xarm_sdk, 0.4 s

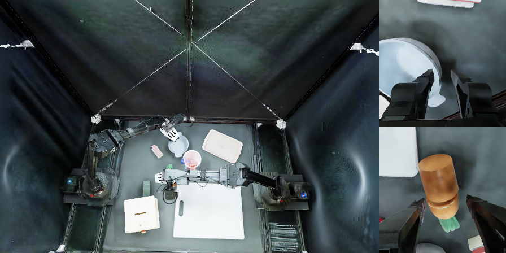R 60 85 27, 13 1 -99, -9 100 0, 50. L 293 95 41, 2 -21 -98, 70 70 -14, 26. Camera -190 -12 1241, 42 0 -91, 3 -100 1
right.set_servo_cartesian([60.5, 85.0, 27.2, -179.9, 7.3, -174.7])
right.set_gripper_position(674)
left.set_servo_cartesian([293.3, 95.4, 41.1, -172.0, 9.1, 136.4])
left.set_gripper_position(354)

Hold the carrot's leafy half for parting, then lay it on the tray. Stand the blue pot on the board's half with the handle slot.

right.set_servo_cartesian([62.2, 85.1, 31.4, -180.1, 7.2, -174.8])
right.set_gripper_position(0)
left.set_servo_cartesian([299.2, 92.4, 55.5, -171.9, 11.1, 136.8])
left.set_gripper_position(0)
